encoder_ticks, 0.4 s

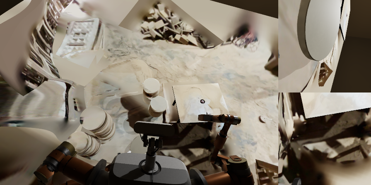R joints 158 -70 -63 -116 15 125 -3, 438 -453 341, 32 1 -95, -1 -100 -2, 84. L joints 70 80 -47 -86 -57 -20 -28, 156 130 96, 63 -69 -35, 24 -26 94, 84. Camera -34 55 1495, 50 2 -87, 9 -100 2
3851,1257,1333,730,2219,3468,2017,84,2841,2963,1518,1066,1398,1822,1732,84

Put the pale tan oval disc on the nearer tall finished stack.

3851,1257,1333,730,2219,3468,2017,84,2785,2937,1594,1134,1426,1734,1647,84
